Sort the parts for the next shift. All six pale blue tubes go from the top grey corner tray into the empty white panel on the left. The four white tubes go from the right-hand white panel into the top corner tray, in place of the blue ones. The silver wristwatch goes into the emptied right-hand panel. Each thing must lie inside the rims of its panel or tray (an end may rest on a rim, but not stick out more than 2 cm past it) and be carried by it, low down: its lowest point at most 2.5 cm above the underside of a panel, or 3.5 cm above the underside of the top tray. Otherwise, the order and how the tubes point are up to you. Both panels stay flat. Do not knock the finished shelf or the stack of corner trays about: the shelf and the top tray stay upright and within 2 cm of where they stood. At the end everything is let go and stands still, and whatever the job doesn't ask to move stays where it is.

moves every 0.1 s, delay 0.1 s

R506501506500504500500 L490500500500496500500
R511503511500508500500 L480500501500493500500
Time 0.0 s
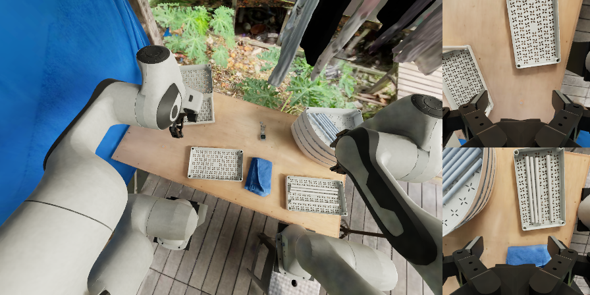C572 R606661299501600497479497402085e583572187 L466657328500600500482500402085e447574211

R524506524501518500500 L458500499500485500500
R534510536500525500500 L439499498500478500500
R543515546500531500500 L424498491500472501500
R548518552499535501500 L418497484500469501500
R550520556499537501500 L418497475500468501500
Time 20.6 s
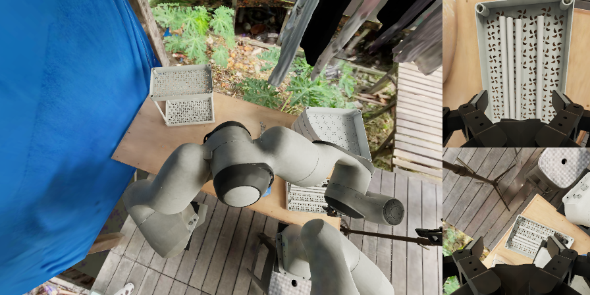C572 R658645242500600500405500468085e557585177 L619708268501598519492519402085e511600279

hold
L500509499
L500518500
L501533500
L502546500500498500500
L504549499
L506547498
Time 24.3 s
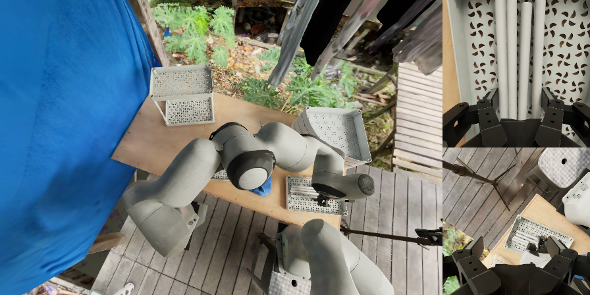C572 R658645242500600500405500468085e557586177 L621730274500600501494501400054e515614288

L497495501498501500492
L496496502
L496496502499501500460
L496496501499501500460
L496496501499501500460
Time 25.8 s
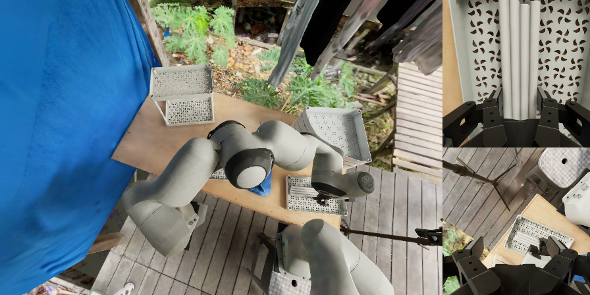C572 R658645242500600500405500467085e557586177 L620728274500600500492500400043e514612289

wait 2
L501492500
L501482500
L502465505501502500490
L501451510502505500490
L500434519504511500490
L499422526506516500490
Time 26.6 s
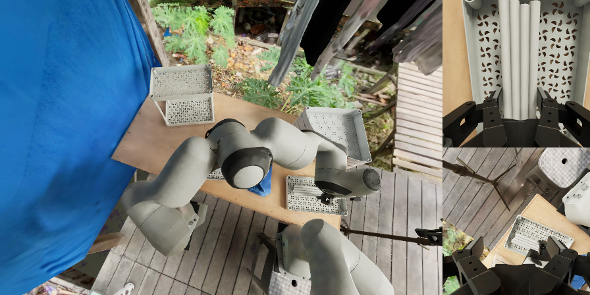C572 R658645242500600500405500467085e557586177 L622717275503600499489499401043e511607288

L499414531507519500490
L499411533507520500490
L501410534507521500490
L503412535507521500490
L506424543507521500490
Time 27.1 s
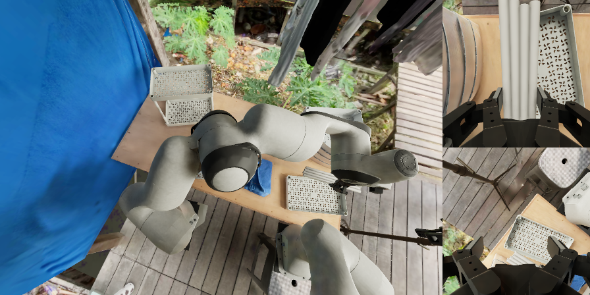C572 R658645242500600500405500467085e557586177 L623685287507600506465508407043e503596286

L509435552506522500490
L512458562505521501490
L515477569503520501490
L517494574503518501490
L521505576502518500490
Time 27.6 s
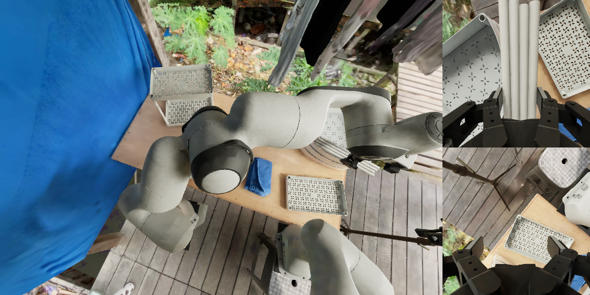C572 R658645242500600500405500467085e557586177 L626666309512598513442517420043e500594286

L523512576503517500490
L524514576503517500490
L522525562503514500490
L520535548502510501490
L516546527502506501490
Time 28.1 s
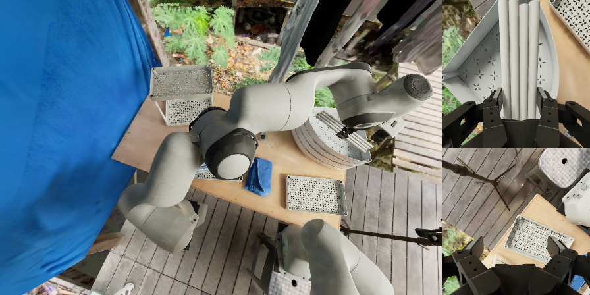C572 R658645242500600500405500467085e557586177 L629670334516598513428520433043e504603293

L515553513502503501490
L513548506
L511540504
L509531505
L507525505503500500490
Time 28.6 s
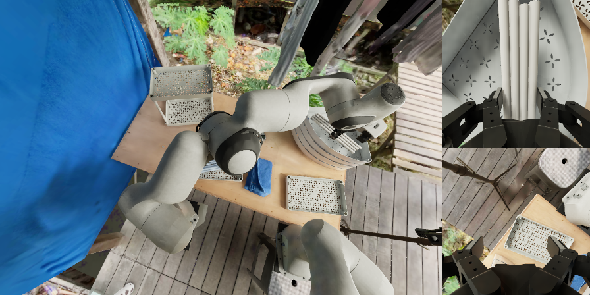C572 R658645242500600500405500468085e557586177 L632686336516598511426519435043e507611296

L505517506503500501490
L504511505503500501490
L504507505504500501490
L505505505504500500490
L505505505504500500490
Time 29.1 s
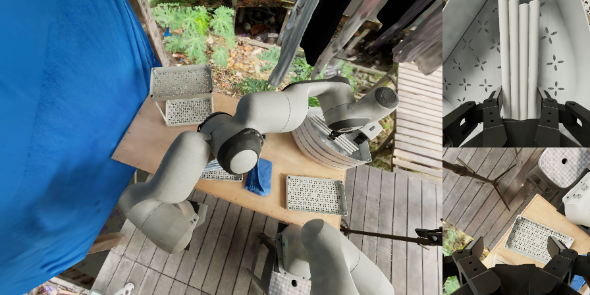C572 R658645242500600500405500468085e557586177 L632689336516598511426519435043e508612296

L504506505503500501490
L504506503
L504504502
L504502502
L503500502
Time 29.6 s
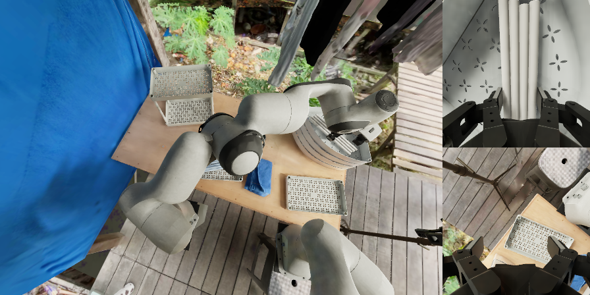C572 R658645242500600500405500468085e557586177 L633690337515598513425520437043e509613296

L501499502
hold
hold
L498500499
L498500498
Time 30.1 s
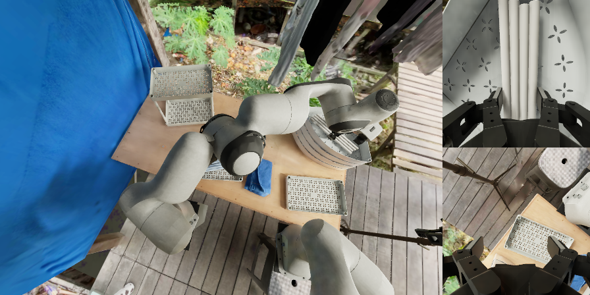C572 R658645242500600500405500468085e557586177 L633690338516598514426521436043e509614296

L498500498
hold
hold
hold
hold
L499499500500500500519
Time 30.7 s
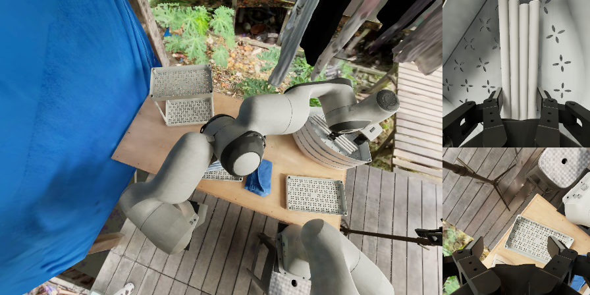C572 R658645242500600500405500468085e557586177 L633690338515598513426520436043e509614296

L499499500500500500519
L499498500500500500519
L499498500500500500512
L499490500
L499481499
